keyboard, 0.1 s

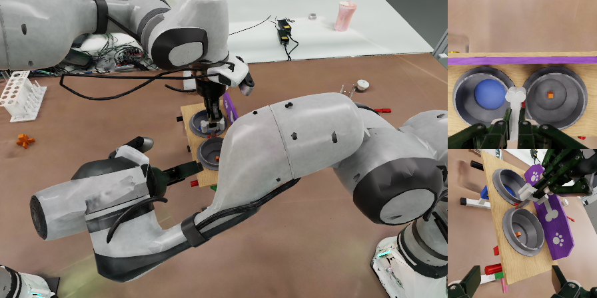R -91 598 398, 52 58 63, 77 -63 -5, 88. L -35 585 561, -1 100 0, 25 0 -97, 12. Camera 857, 0 79 62, 100 0 0

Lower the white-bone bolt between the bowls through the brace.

L> f3 x12
